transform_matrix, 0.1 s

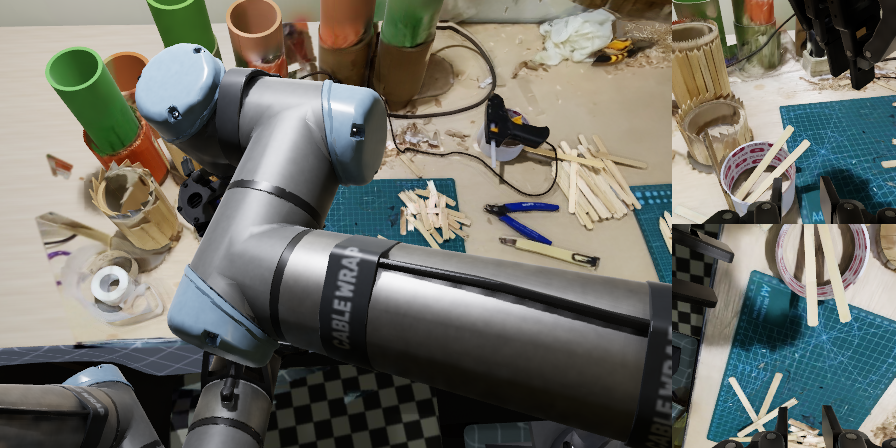R 349 -2 154, 5 -32 -94, 94 33 -6, 26. L 255 62 115, 83 -13 -54, -16 -99 0, 30. Camera 76 -4 767, 39 -5 -92, -5 -100 3
right matrix: -0.337 0.940 0.052 0.349 0.885 0.335 -0.324 -0.002 -0.322 -0.063 -0.945 0.154; gripper: 0.026
left matrix: 0.537 -0.159 0.829 0.255 -0.086 -0.987 -0.133 0.062 0.839 0.000 -0.544 0.115; gripper: 0.030

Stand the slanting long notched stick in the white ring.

done
